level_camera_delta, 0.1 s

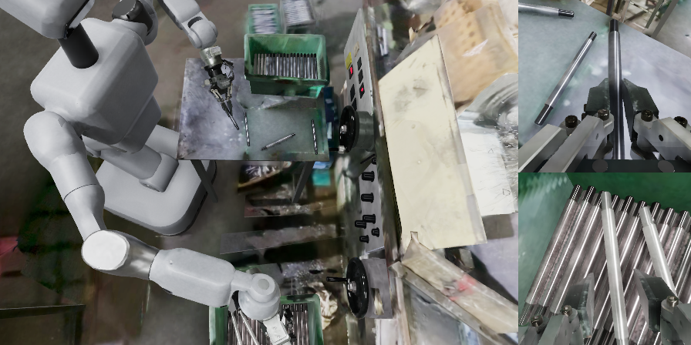R 75 1024 -117, 26 90 -34, -88 7 -47, 37. L -113 1033 633, 30 62 -73, -87 -13 -47, 12. Camera 1113, 0 94 35, 100 0 0

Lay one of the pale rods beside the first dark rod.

R500500500500500500499 L475505508500509501488
